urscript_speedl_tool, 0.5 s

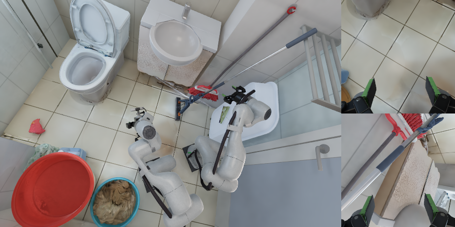R 646 890 577, -25 62 75, -70 42 -58, 88. L 14 1074 352, -19 87 45, 94 3 34, 88. Camera 1599, 22 90 37, 97 -24 0

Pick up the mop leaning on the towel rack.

speedl(in_tool([-0.046, -0.111, -0.081, 0.10, -0.23, 0.65]), a=5) # right
rq_move(0) # right
speedl(in_tool([0.000, 0.000, 0.000, 0.00, 0.00, 0.00]), a=5) # left
rq_move(0) # left
